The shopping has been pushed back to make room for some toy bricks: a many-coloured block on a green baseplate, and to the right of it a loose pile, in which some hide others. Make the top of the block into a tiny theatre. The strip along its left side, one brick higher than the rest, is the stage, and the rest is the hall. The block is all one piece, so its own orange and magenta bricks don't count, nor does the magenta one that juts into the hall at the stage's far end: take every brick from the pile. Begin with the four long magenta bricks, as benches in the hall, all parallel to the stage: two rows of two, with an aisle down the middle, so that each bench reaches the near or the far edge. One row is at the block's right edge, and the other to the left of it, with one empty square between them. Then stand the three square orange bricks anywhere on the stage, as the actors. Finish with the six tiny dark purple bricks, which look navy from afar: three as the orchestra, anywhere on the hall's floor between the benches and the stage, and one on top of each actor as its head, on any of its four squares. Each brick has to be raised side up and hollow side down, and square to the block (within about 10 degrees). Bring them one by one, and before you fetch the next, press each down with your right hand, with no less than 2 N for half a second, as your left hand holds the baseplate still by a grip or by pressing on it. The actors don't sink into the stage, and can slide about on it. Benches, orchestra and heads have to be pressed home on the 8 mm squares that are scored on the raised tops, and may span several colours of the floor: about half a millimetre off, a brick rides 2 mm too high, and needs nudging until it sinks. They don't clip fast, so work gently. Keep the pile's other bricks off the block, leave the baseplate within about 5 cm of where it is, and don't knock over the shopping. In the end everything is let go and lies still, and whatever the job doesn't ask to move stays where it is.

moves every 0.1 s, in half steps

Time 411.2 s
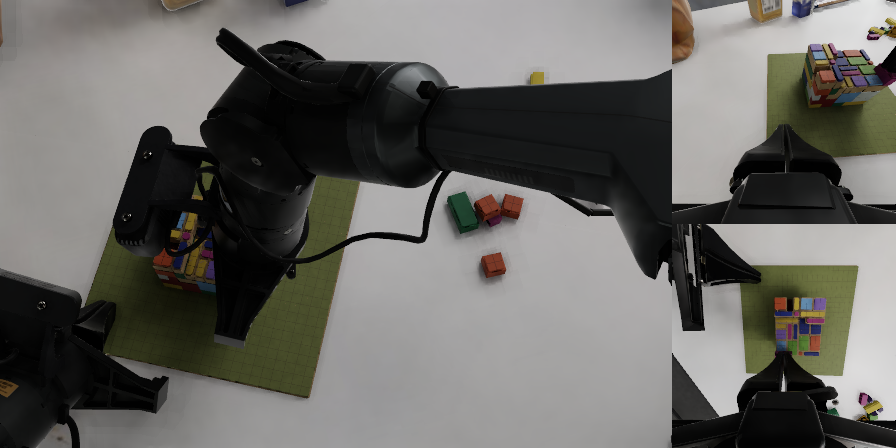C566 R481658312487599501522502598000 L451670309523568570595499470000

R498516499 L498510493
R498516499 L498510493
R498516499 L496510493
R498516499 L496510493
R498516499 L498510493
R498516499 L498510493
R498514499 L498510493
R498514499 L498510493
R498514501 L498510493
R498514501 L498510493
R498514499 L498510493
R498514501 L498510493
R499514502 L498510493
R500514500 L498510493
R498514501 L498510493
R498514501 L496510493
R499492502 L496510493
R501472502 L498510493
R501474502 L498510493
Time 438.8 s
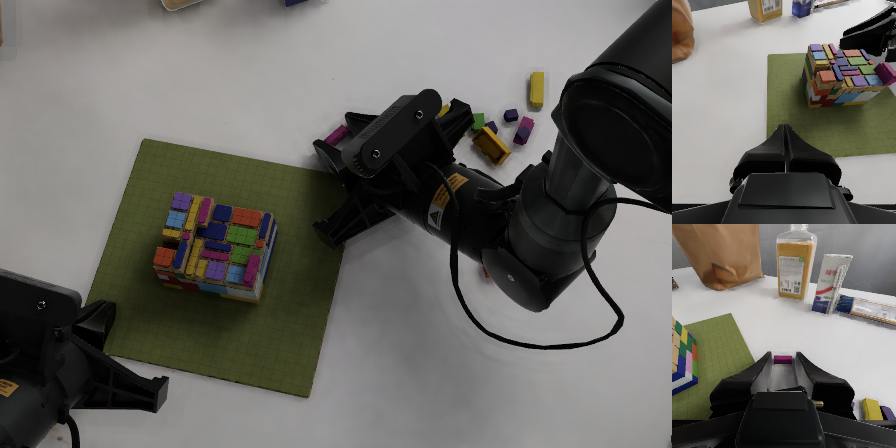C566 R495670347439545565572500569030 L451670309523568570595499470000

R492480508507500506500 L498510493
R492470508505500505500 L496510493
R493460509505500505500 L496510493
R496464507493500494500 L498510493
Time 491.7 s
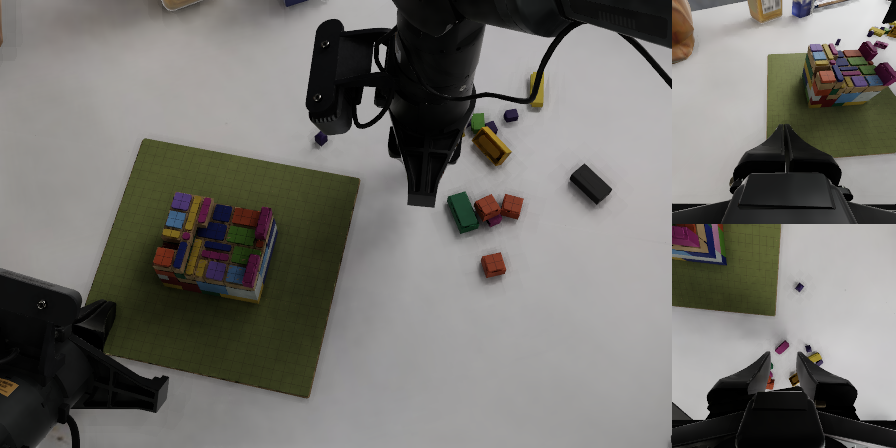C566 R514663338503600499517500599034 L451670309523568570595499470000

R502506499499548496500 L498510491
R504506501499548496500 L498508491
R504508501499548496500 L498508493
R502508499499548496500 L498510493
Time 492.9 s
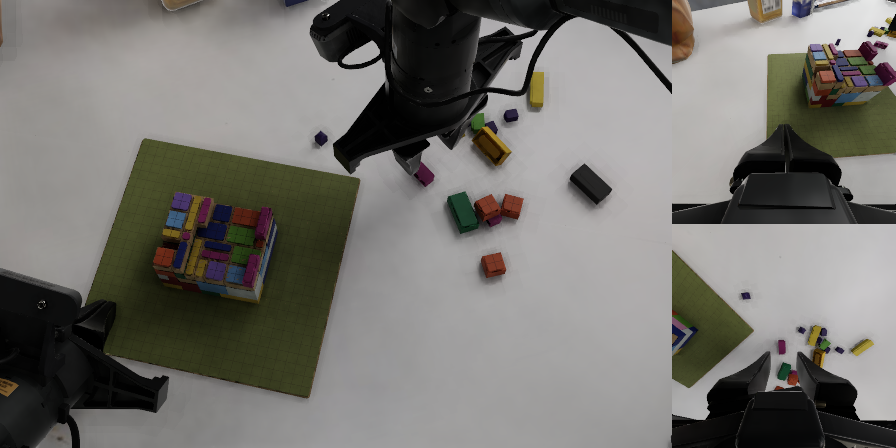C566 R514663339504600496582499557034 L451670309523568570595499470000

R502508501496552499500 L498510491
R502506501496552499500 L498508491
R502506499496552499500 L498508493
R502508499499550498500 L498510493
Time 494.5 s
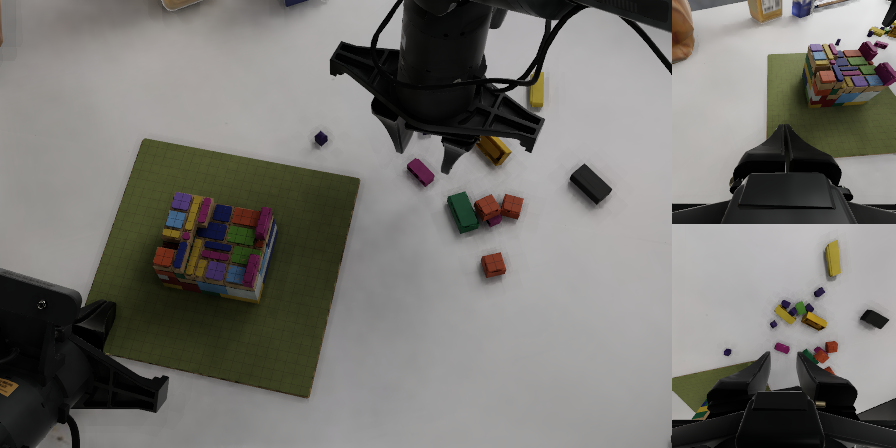C566 R514663339498600492588498452034 L451670309523568570595499470000

R502506501499552502500 L498510493
R502506501499550502500 L498508493
R502508501502550501500 L498508493
R502510501502548501500 L498510493
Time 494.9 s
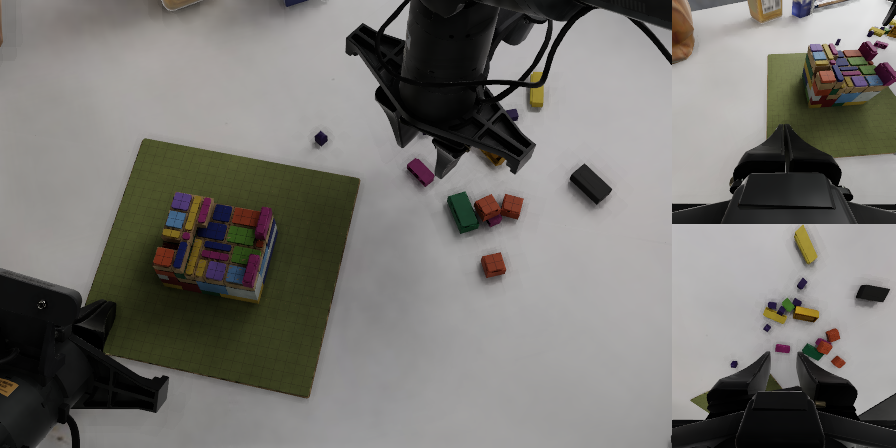C566 R514663339495600493572498430034 L451670309523568570595499470000

R502510501502534501500 L498510493
R500508500500518500500 L498508493
R500506500500508500500 L498508493
R500504500 L498510493
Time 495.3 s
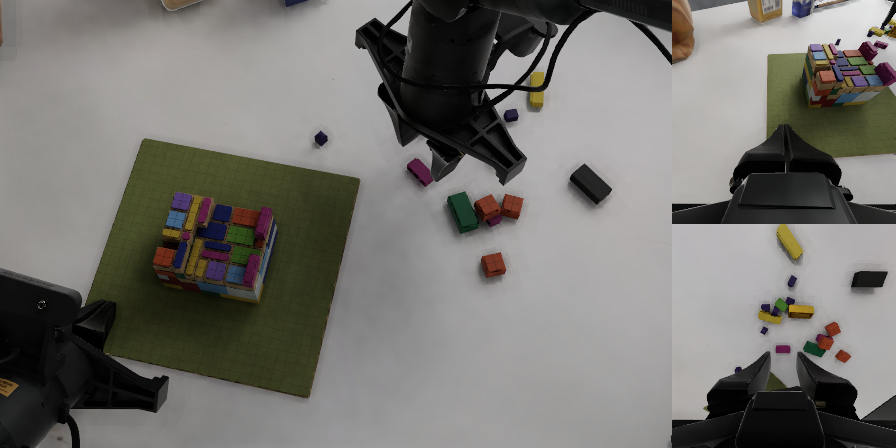C566 R514664339495600493564498423034 L451670309523568570595499470000

R502504501 L496510493
R501506502 L496508493
R502504501 L498510493
R502504501 L498510493
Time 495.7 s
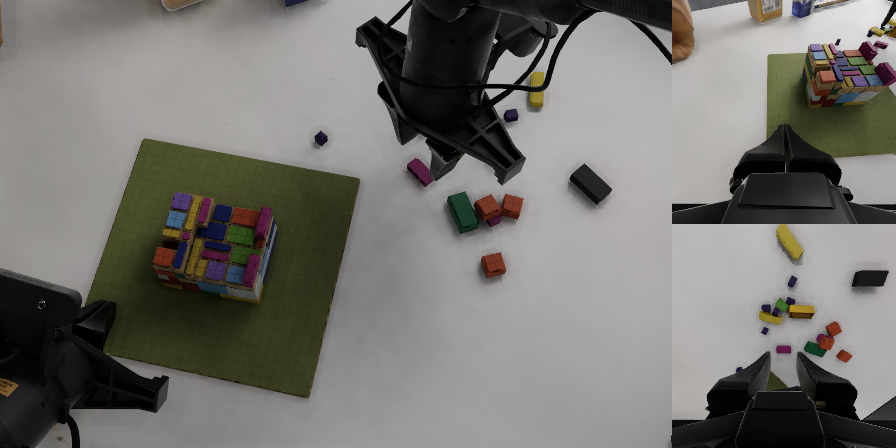C566 R514664340494600494563499423034 L451670309523568570595499470000

R502504499 L498508493
L498508493
L498510493
L498510491
L498510493
R500512500 L498508493
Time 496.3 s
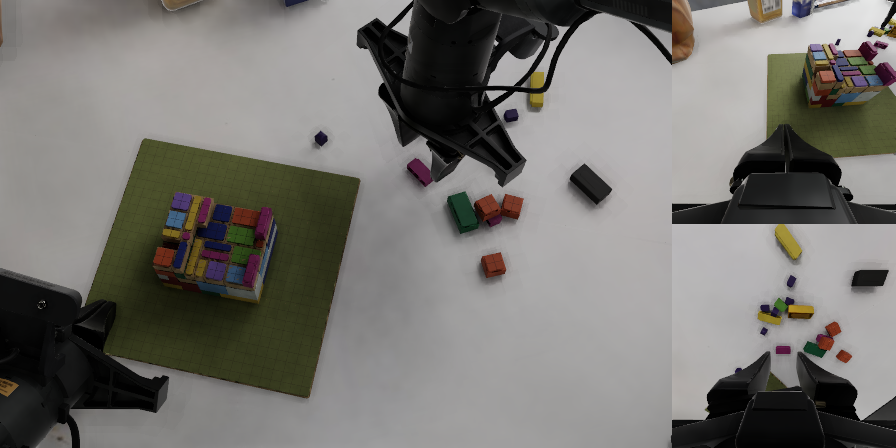C566 R514664339494600494563499422034 L451670309523568570595499470000

R500522500 L498508493
R499528502 L498510491
R500524500 L498510491
R500520500 L498508493
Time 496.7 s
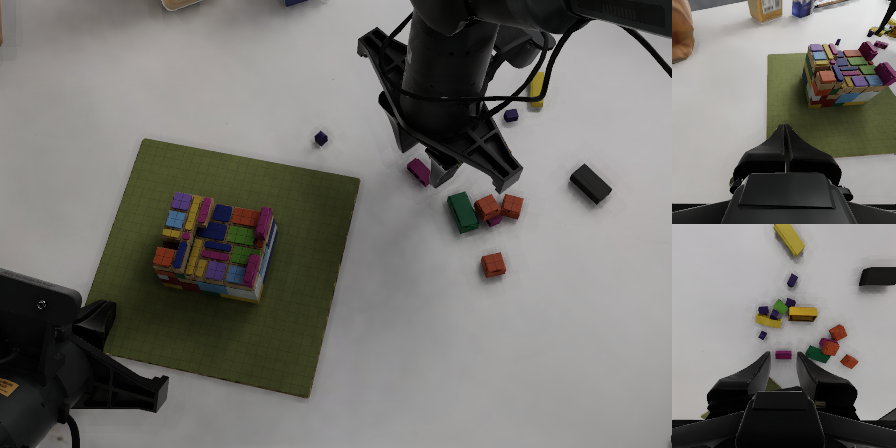C566 R514667340494600494563499422034 L451670309523568570595499470000

R500518500 L498510493
R500520500 L498510493
R500520500 L498508491
R501518498 L498508491
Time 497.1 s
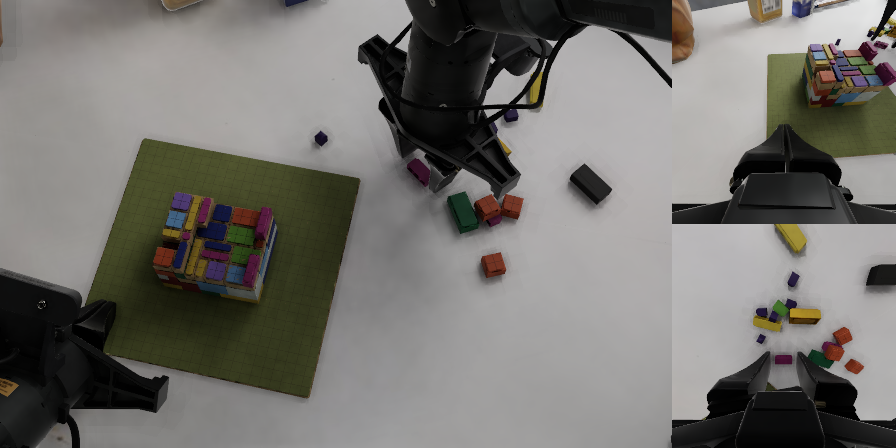C566 R514670340495600494563499422034 L451670309523568570595499470000

R499512498 L498510493
R498506499 L498510493
L498510491
L498508493
L498508493
L498510493
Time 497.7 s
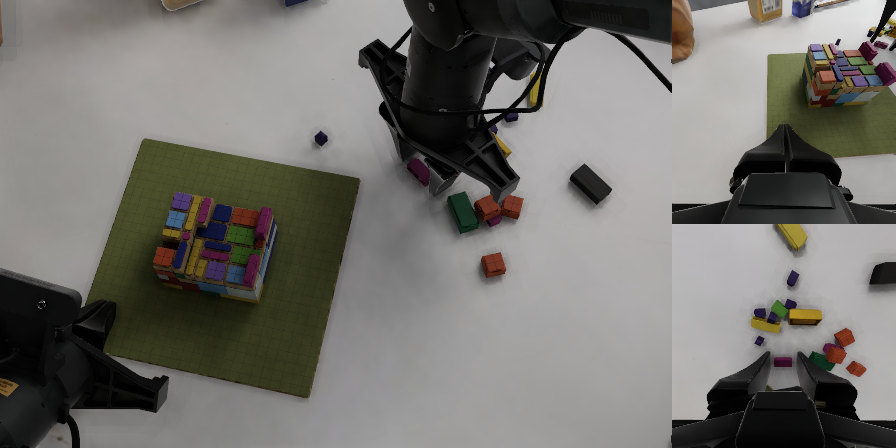C566 R515671340495600494562498422034 L451670309523568570595499470000

R498500499500498500482 L498510491
R498500499500498500482 L498508493
R498500499500498500490 L498508493
R500500500500498500494 L498510493
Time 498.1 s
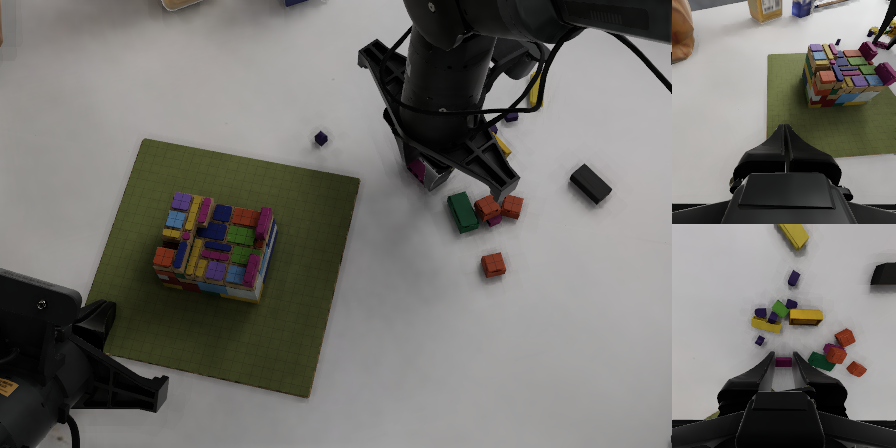C566 R514671340495600494563499422022 L451670309523568570595499470000

R500500500502498501494 L498510493
R498500499502500501494 L498508493
R500500500500500500504 L498508493
L498508493
L496510493
L496510493
L498508493
L498508493
L498510493
L498510493
L498508493
L498508493
L498510491
L498510491
L498508493
R501484498 L498508493
R502466499 L498510493
R485468517511490505500 L498510491
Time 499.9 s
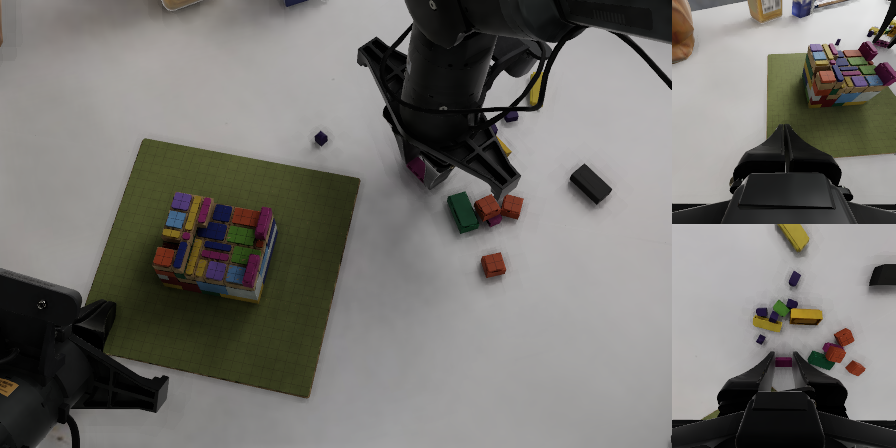C566 R514670340494600495563500423022 L451670309523568570595499470000

R467472537523480513500 L498508491
R455478552531472517500 L498508493
R448480560536468518500 L498510493
R448478562539466517500 L498510493
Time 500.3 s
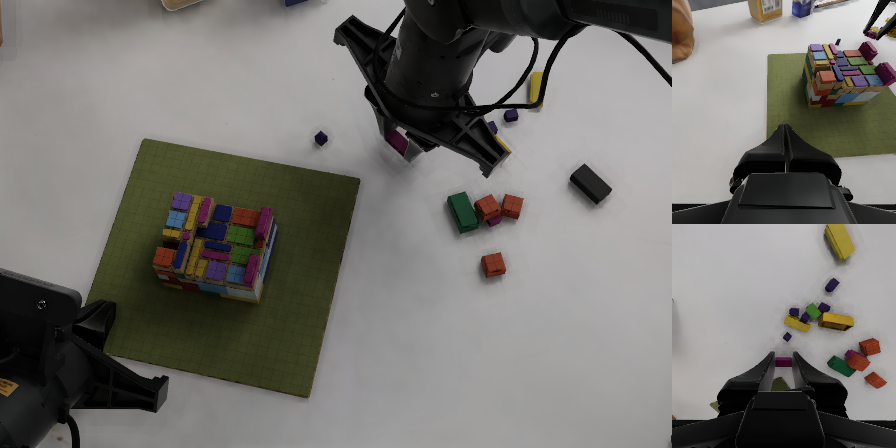C566 R509668346486599506572515432022 L451670309523568570595499470000

R448476562539466517500 L498508493
R448474562539468515500 L498508493
R448474560540468513500 L498508493
R449474558540468511500 L498510493
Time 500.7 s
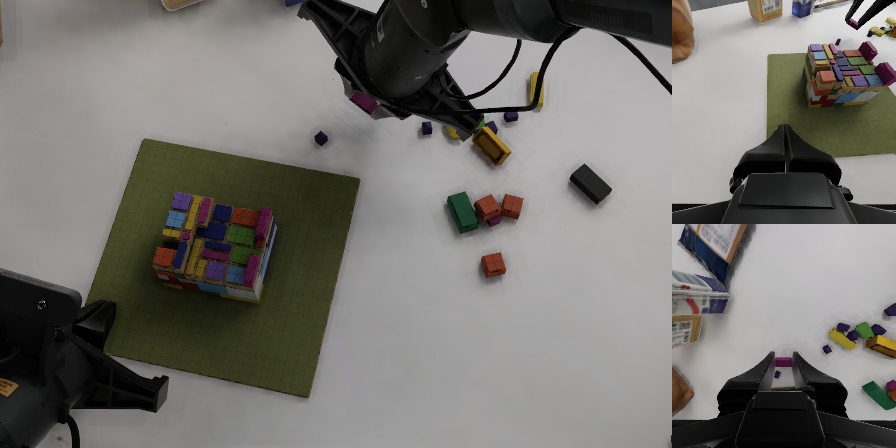C566 R501665355475594522580533449022 L451670309523568570595499470000

R449474557543468510500 L498510493
R450474555543468508500 L498508493
R450472553543468508500 L498508491
R453474549544468506500 L498510491
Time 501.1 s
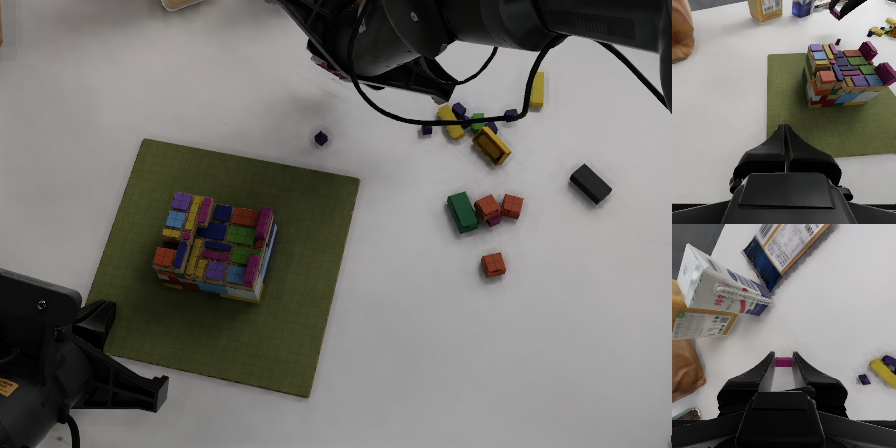C566 R494663363466586537584546471022 L451670309523568570595499470000

R453472549545468504500 L498510491
R454474546545470504500 L498508493
R455474544545470502500 L498508493
R455474542546470500500 L498510493
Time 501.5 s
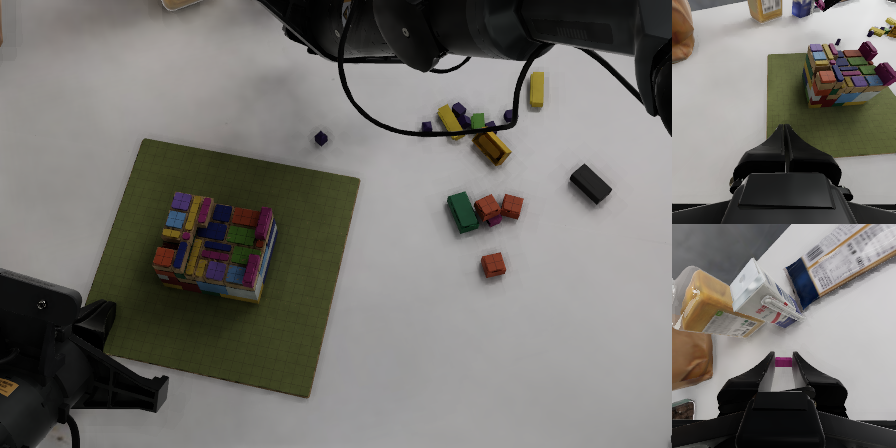C566 R489661369459577548586551492022 L451670309523568570595499470000

R458476540546472500500 L498510493
R459478536548472499500 L498508493
R457476536549472497500 L498508493
R460480533549474497500 L498510493
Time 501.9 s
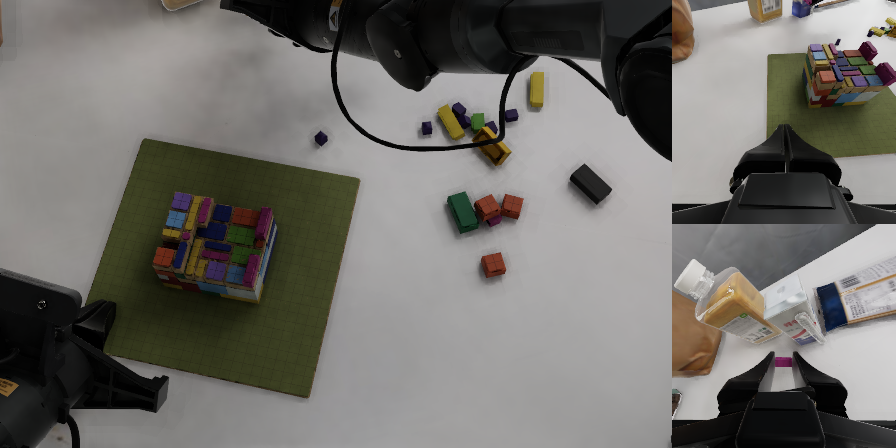C566 R483659375451566558586548518022 L451670309523568570595499470000

R463484529547476496500 L498510493
R465486528549478497500 L498508493
R466488524549480495500 L498508493
R469494521550480493500 L498510493
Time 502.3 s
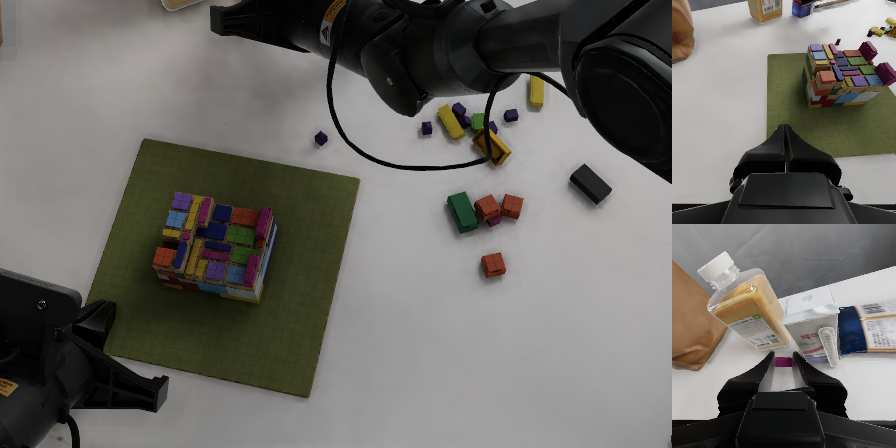C566 R478661379445551566583537541022 L451670309523568570595499470000

R472498517550480491500 L498508493
R477506515550482491500 L498508493
R480510511550482491500 L498510493
R484518504549484489500 L498510493
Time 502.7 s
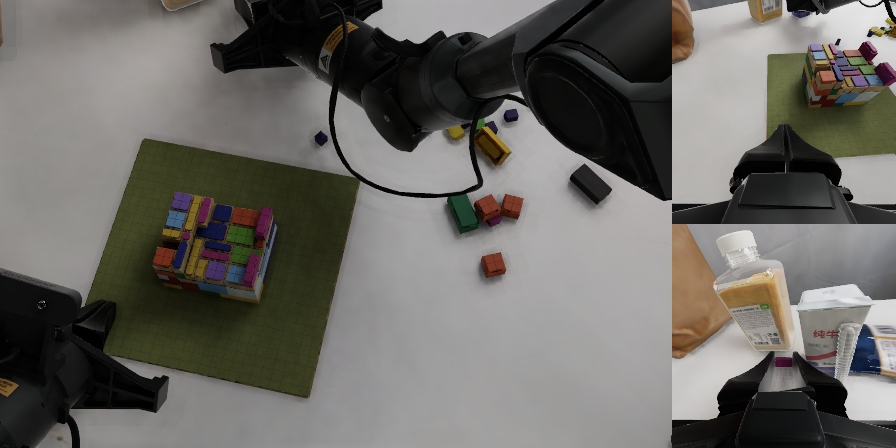C566 R476665381441538571580520556022 L451670309523568570595499470000

R487524501549484487500 L498508493
R491532493541486486500 L498508493
R494536490530488488500 L498510491
R496530491517492490500 L498510493
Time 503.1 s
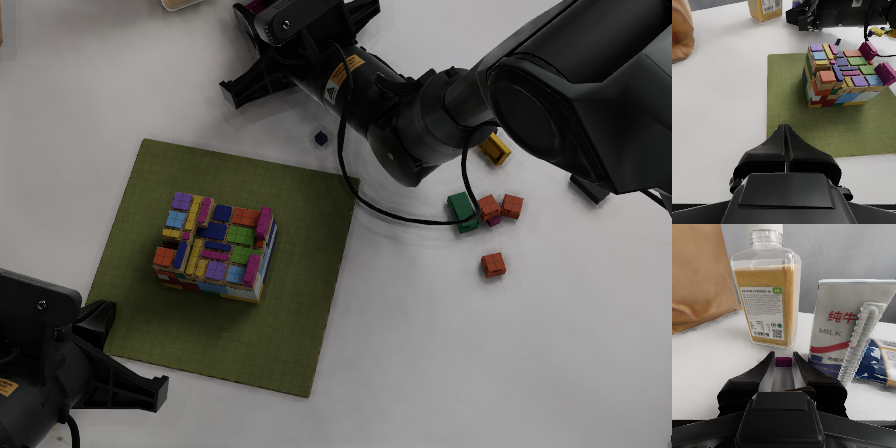C566 R476669381438526574577503563022 L451670309523568570595499470000

R502536484505494491500 L498508493
R511546476495496488500 L498508493
R516544471491496487500 L498510491
R520544466489496487500 L498510493
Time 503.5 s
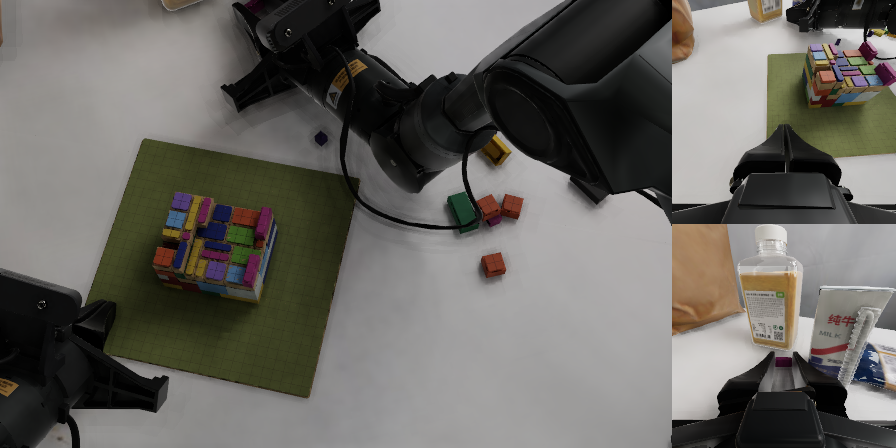C566 R476668381438523575577501564022 L451670309523568570595499470000

R520542466489496487500 L498510493
R516542471489496487500 L498508493
R516540471489498487500 L498510491
R516538471489498487500 L498508493
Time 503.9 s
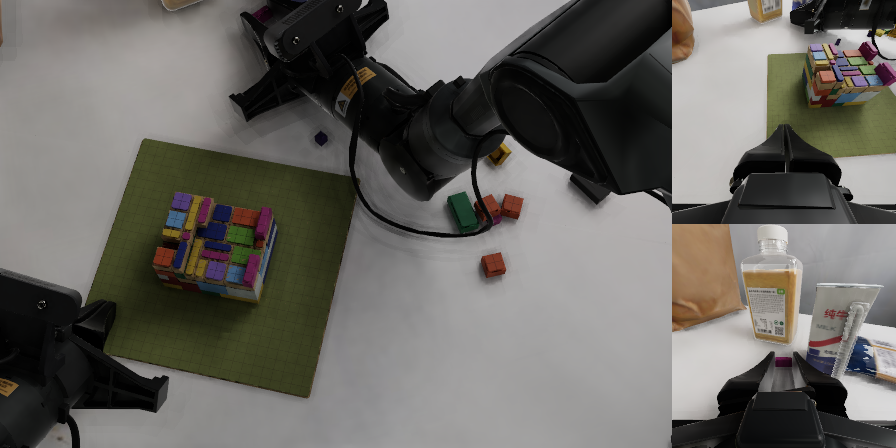C566 R478668378438525574577501564022 L451670309523568570595499470000

R519536470489498487500 L498508493
R517534469489498489500 L498510493
R513532475491498489500 L498510491
R510532480490498491500 L498510491
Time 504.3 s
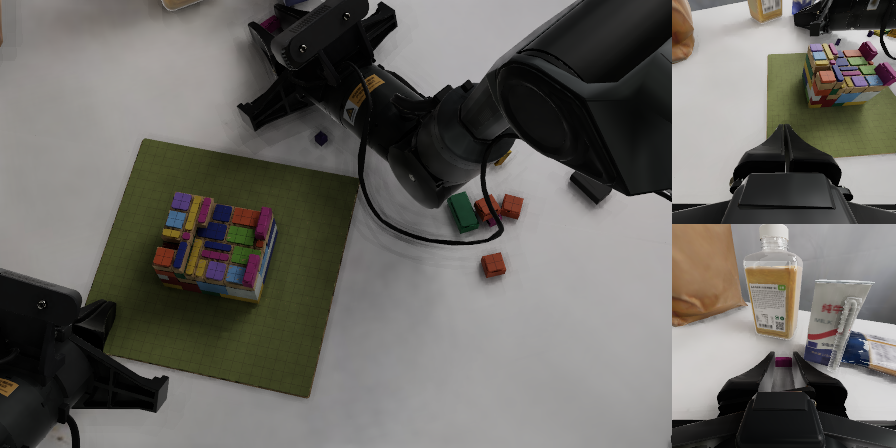C566 R480669376438527574577500564022 L451670309523568570595499470000

R507530483492498492500 L498508493
R506530485492498492500 L498508493
R506530485492498492500 L498510493
R506530485492498492500 L498510493
R506528487492498492500 L498508493
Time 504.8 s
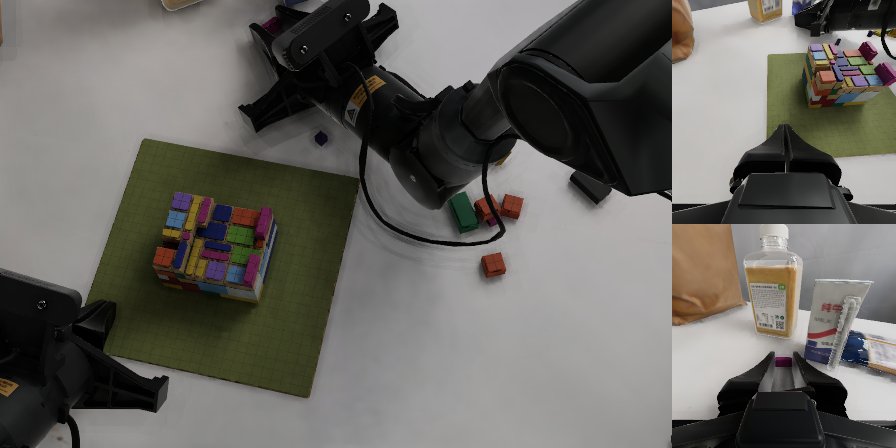C566 R480669376438527574577500564022 L451670309523568570595499470000

R503526488493498494500 L498508493
R503522490495498495500 L498510491
R502518492495498495500 L498510493
R502518492495498495500 L498508493
R502516492 L498508493
R502514494 L498510491
R502514494 L498510493
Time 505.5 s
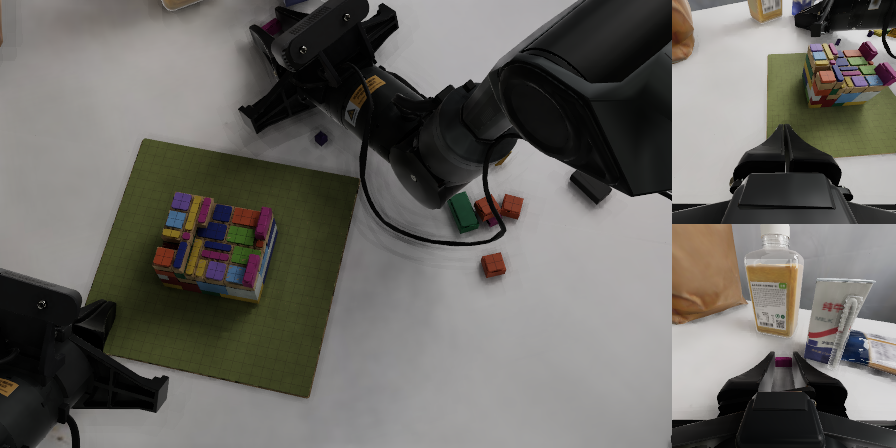C566 R480669376438528573576500564022 L451670309523568570595499470000

R502514494 L498508493
R502514494 L498508493
R502514494 L498510493
R502514494 L496510493
R502514494 L496508493
R502514494 L498508493
R502514494 L498510493
R502514494 L498510493
R510510486 L498508493
R517508478495500496500 L498508491
R523506471493500494500 L498510491
R524502471493500494500 L498510493
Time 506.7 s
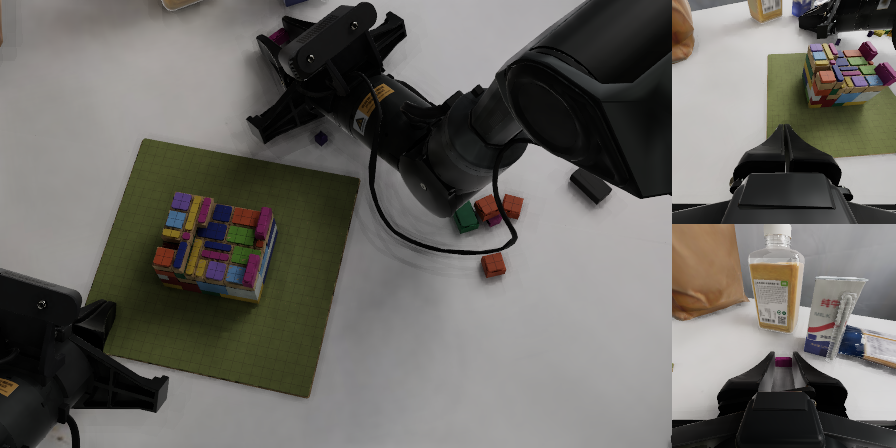C566 R482669372438531572576500565022 L451670309523568570595499470000

R524502471493500494500 L498510493
R524498473493500494500 L498508493
R523496475493500496500 L498508491
R525494476495500496500 L498510491
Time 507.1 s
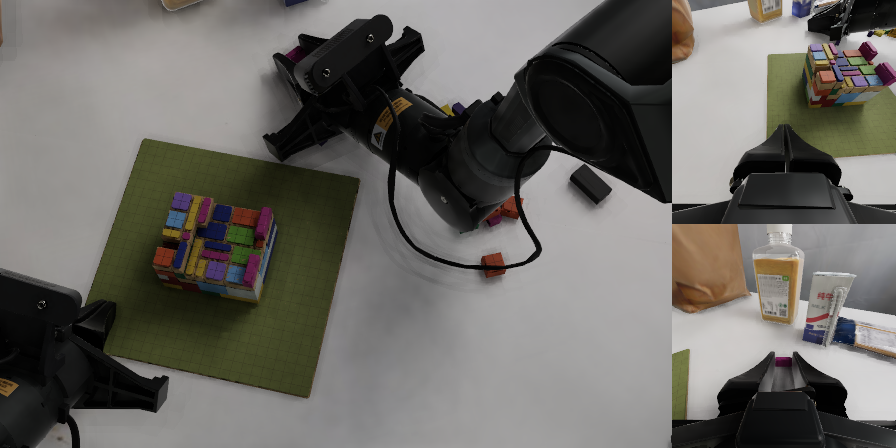C566 R486669367439536571576499565022 L451670309523568570595499470000

R525492478495502496500 L498508493
R525490478495502496500 L498510493
R524488480495502496500 L498510491
R524484480 L498508491
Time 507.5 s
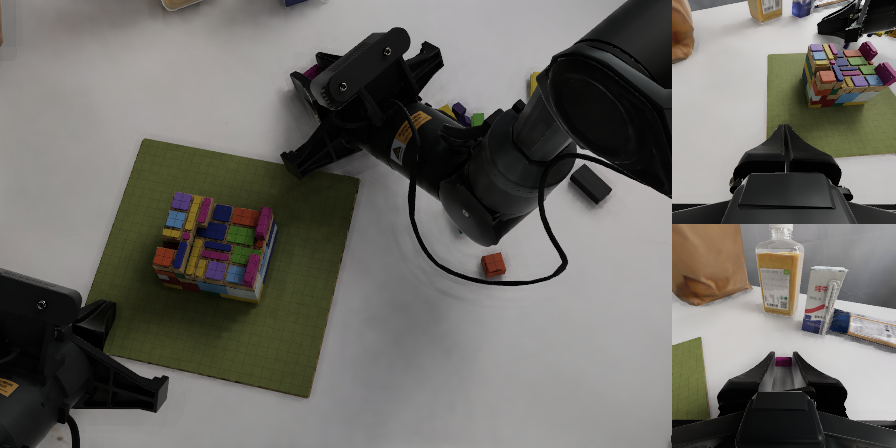C566 R490669362440540569576499566022 L451670309523568570595499470000

R522482481496502499500 L498508493
R521480483498502499500 L498510493
R521478483498502499500 L498510493
R521474485 L498508491
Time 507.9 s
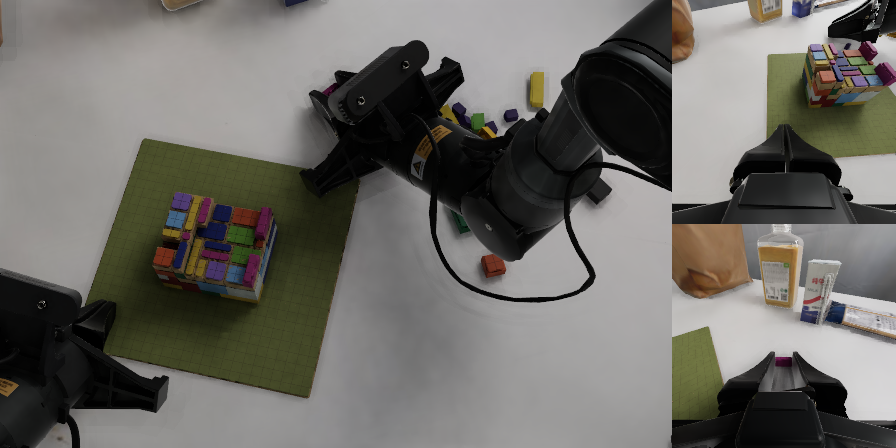C566 R494669357442545568576499566022 L451670309523568570595499470000

R518472486500502500500 L498508491
R518470488 L498508493
R509476498 L498510493
R500484506505502505500 L498510491
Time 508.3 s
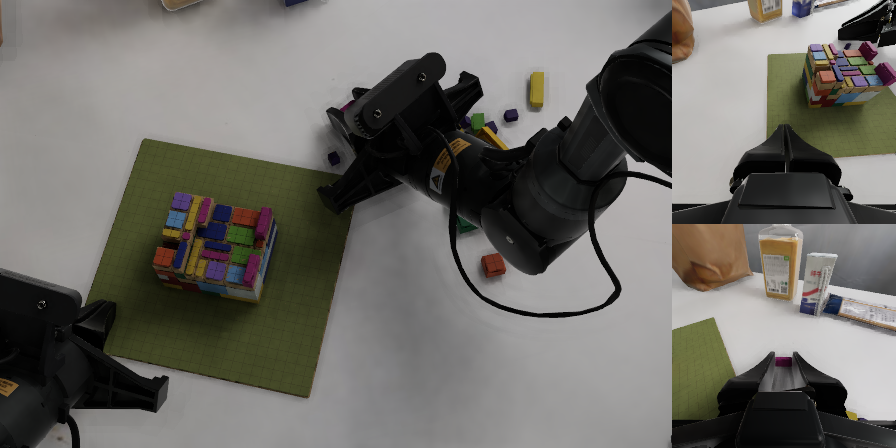C566 R498669353443549566576499566022 L451670309523568570595499470000

R496484513507502506514 L498508491
R494482513507502506508 L498510493
R494482513507502506500 L498510493
R491476516508502508500 L498508493
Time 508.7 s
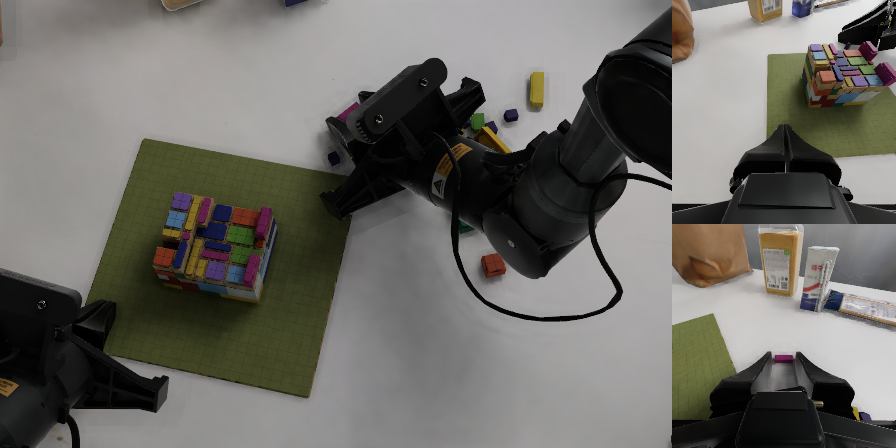C566 R498671353443550565575499566030 L451670309523568570595499470000

R493474517508502508500 L498508493
R493474517508502508500 L498510493
R494476515508502508500 L498510493
R492478514507502506500 L498510493
R492478512507502506500 L498508493
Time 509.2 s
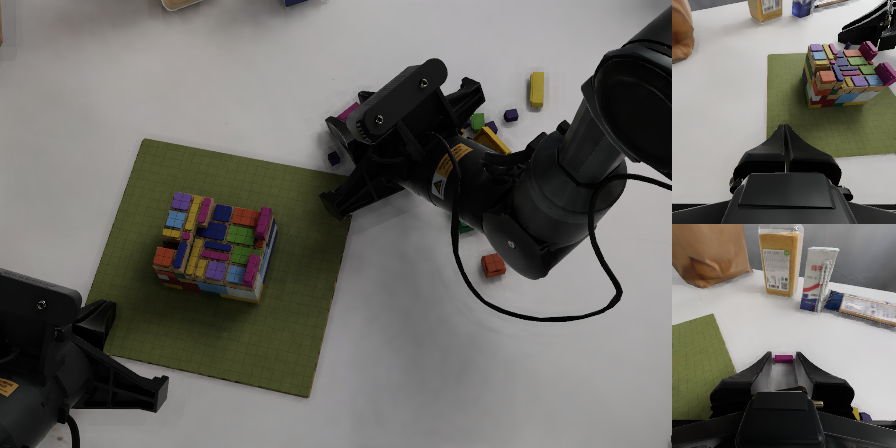C566 R498671353443550566575499566030 L451670309523568570595499470000

R493468511505502505500 L498508491
R495458511505502505500 L498508491
R497460510493502494500 L498510493
R499470510481502485500 L498510493
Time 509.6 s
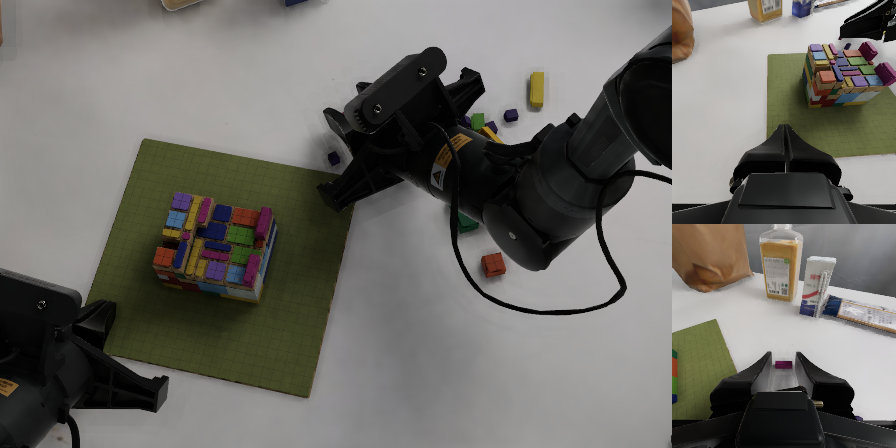C566 R498667353444552565575499566030 L451670309523568570595499470000

R500478508471502476504 L498508493
R500480506468502473500 L498508491
R503482505468502473500 L498510493
R503482505466502472500 L498510493
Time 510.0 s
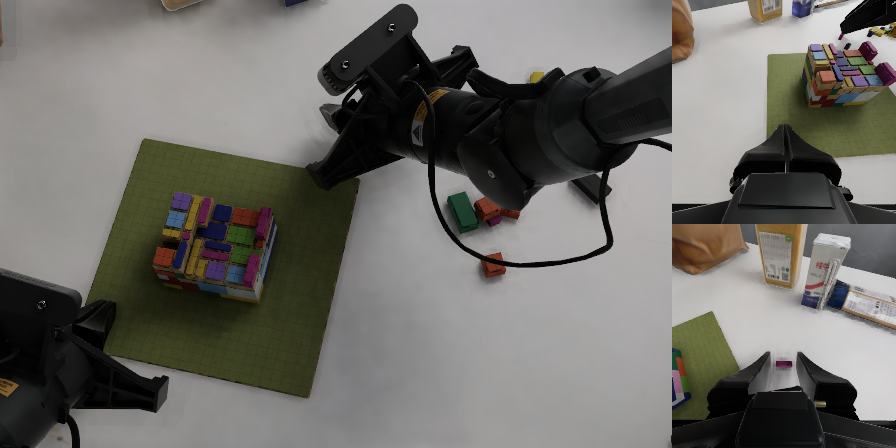C566 R498666353454571553575499566033 L451670309523568570595499470000

R503482505466502472500 L498508493
R503480505466502472500 L498508491
R505482504468502473500 L498510491
R506482502466502472500 L498510493
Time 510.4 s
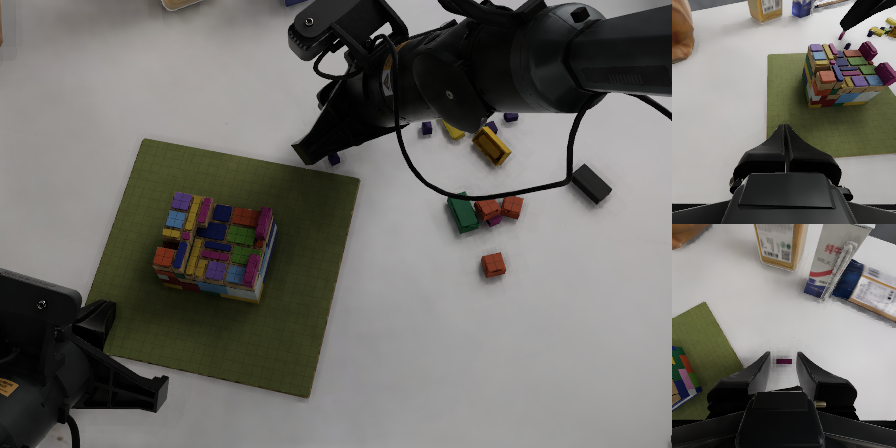C566 R498665353465585540575499566033 L451670309523568570595499470000

R506484502466502472500 L498510493
R506490500467502470500 L498508493
R507492498465502470500 L498508491
R505494497465502470500 L498510491
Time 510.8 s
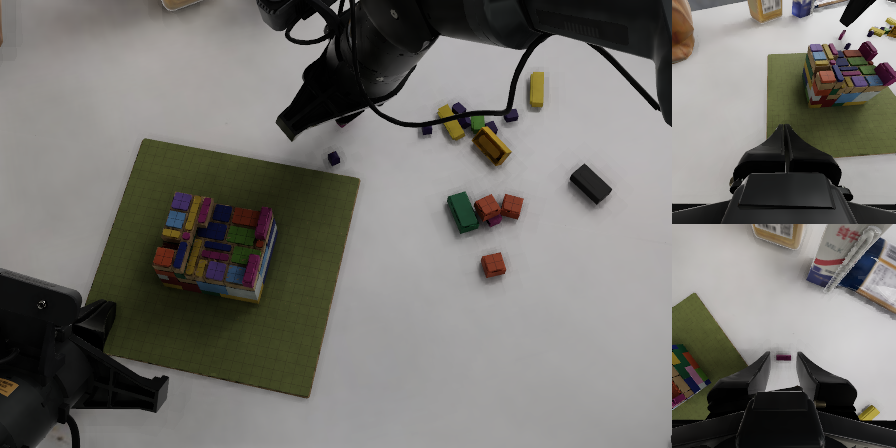C566 R498664353482596521575499566033 L451670309523568570595499470000

R505494495465500470500 L498510491
R505496495467500470500 L498510493
R505496495479500480500 L498508493
R504494495489500489500 L498510491
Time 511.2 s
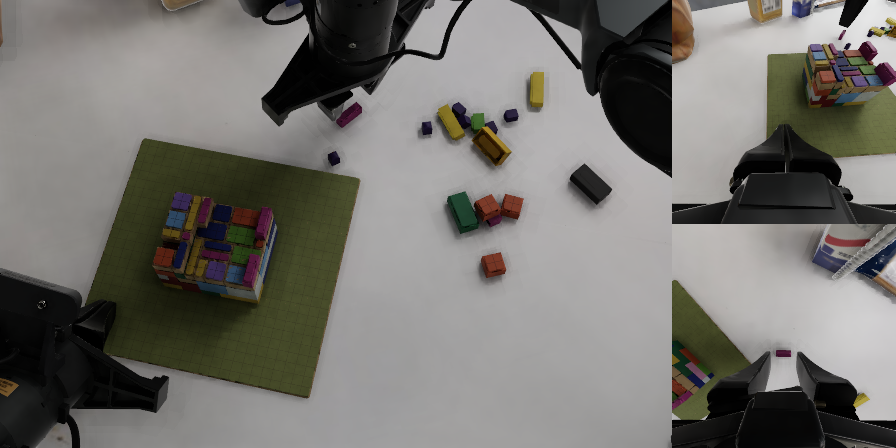C566 R498665353496600505575499566033 L451670309523568570595499470000

R503490497 L498510491
R499488502 L498510493
R499488504 L498508493
R499488504 L498508493
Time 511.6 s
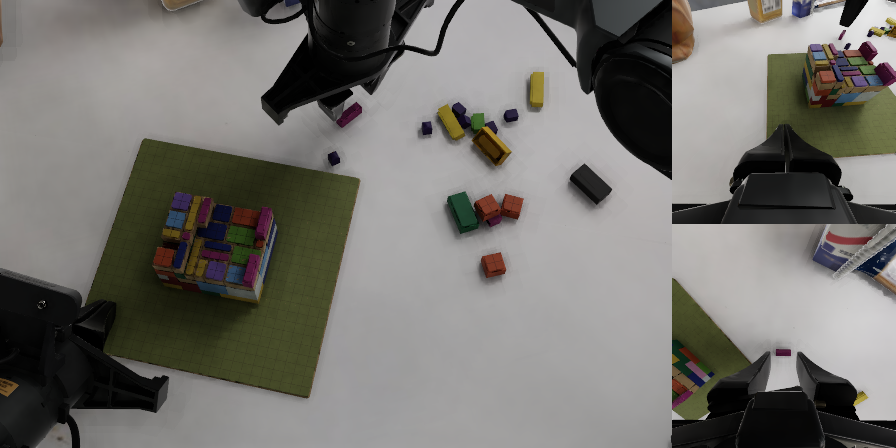C566 R498664353497600504575499566033 L451670309523568570595499470000

R499492502 L498510493
R500494500 L498510493
R499494502 L498510493
R499494502 L498508493
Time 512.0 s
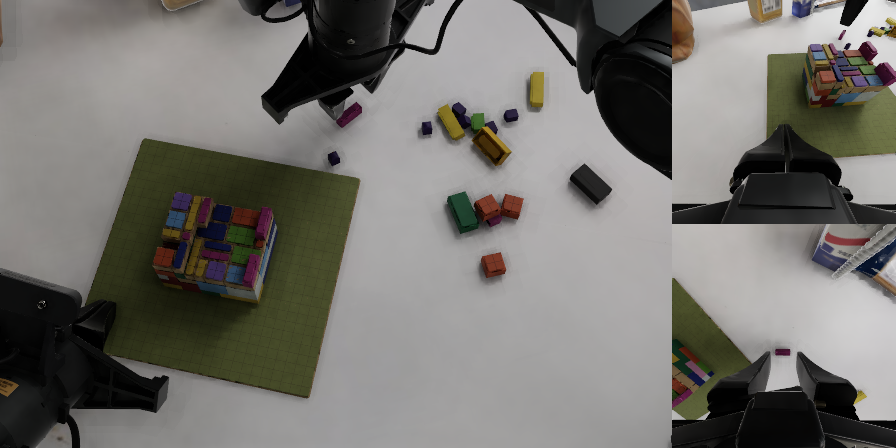C566 R498664353497600504575499566033 L451670309523568570595499470000

R499494502 L496508493
L498510493
L498510493
L498510493
L498508493
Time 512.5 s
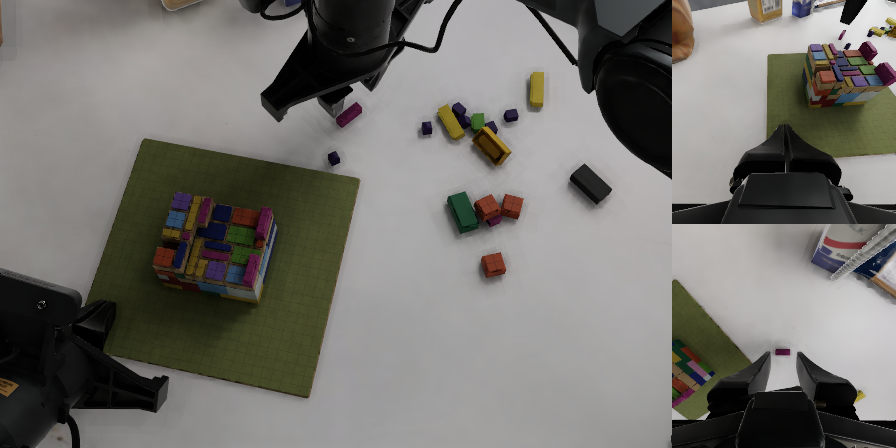C566 R498664353497600505575499566033 L451670309523568570595499470000

L498508493
L498510493
R498512499500502500500 L498510493
R496522499 L498510493
R496526499499504502500 L498508493
R499528498 L496508493
R501530498 L496510493
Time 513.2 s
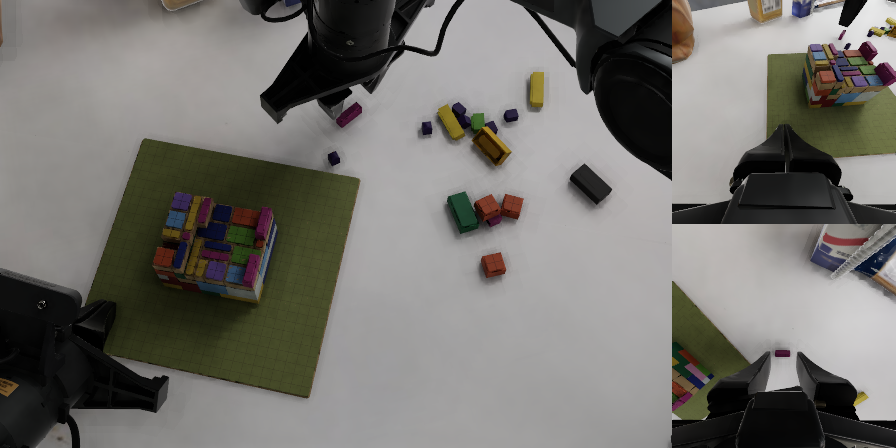C566 R498665353497600505576499565033 L451670309523568570595499470000

R501532498 L498510493
R501532498 L498510491
R499534498 L498508491
R499530496 L498508493
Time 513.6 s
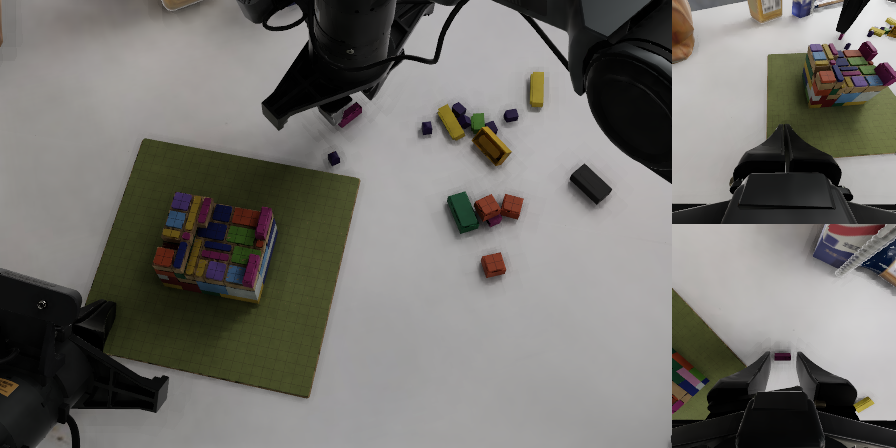C566 R498667353497600505576499565033 L451670309523568570595499470000

R499524496 L498510493
R501518496 L498510493
R501516498 L498508493
R501514498 L498508493
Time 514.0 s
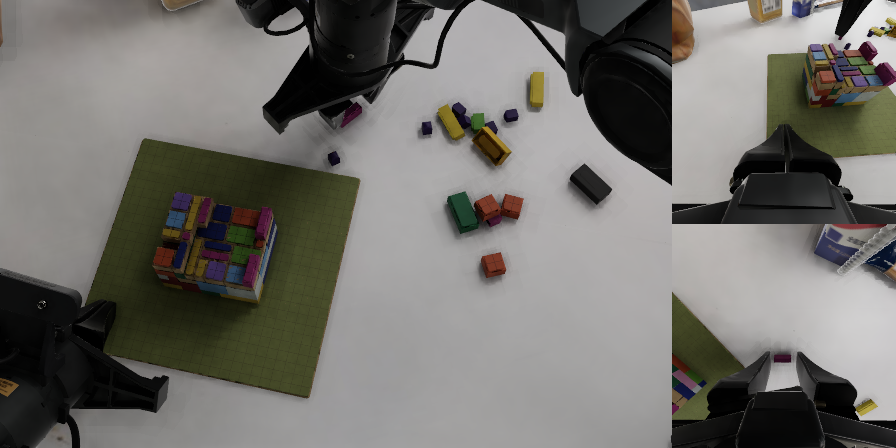C566 R498669353497600505576499565033 L451670309523568570595499470000

R499512498 L496510493
R499508498 L496508493
R499504498500500500478 L498508493
R501502498500500500478 L498510491
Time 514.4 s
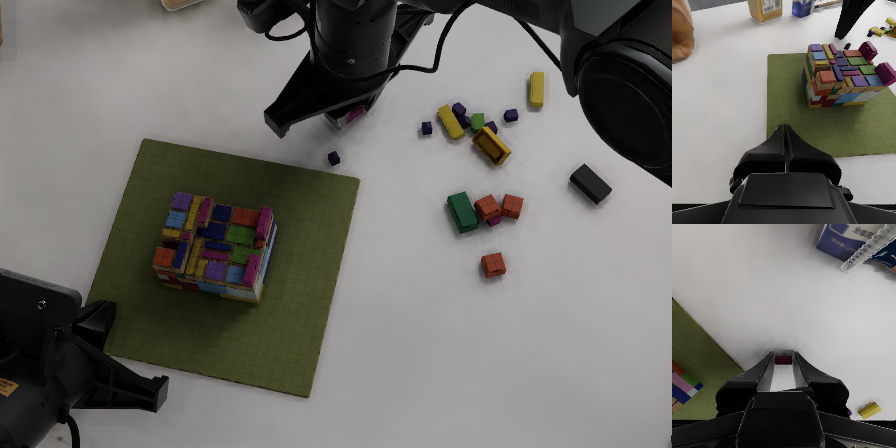C566 R498670353497600505576499565023 L451670309523568570595499470000

R500500500500500500488 L498510493
R500500500500500500490 L498508493
R500500500500500500490 L498508493
R500500500500500500490 L498510493
L498510493
L498508493
L498508493
L498508493
L498508493
L498510493
L498510491
L498508491
L498508493
L498510493
L498510493
L498508491
L498508493
R501490498 L498510493
R502478499 L498510493
R494456484499484502490 L498508491
R484434469501470502490 L498508491
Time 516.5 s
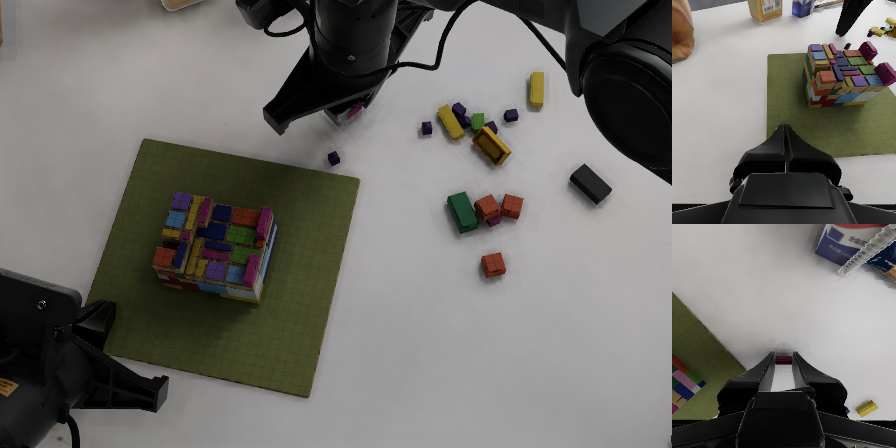C566 R498668353496600505574499567022 L451670309523568570595499470000

R467422439501458504490 L498510493
R453420414501454504490 L498510493
R451436406499458504490 L498508493
R454450411499464502490 L498508493
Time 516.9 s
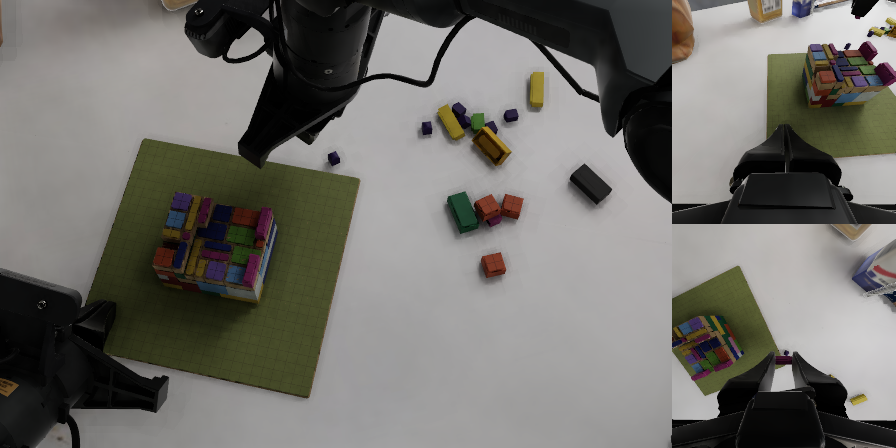C566 R491657343492600505559500581022 L451670309523568570595499470000

R460460419499470502490 L498510493
R463468422499472502490 L498510493
R462472421499472504490 L498508493
R462476421499470504490 L498508493
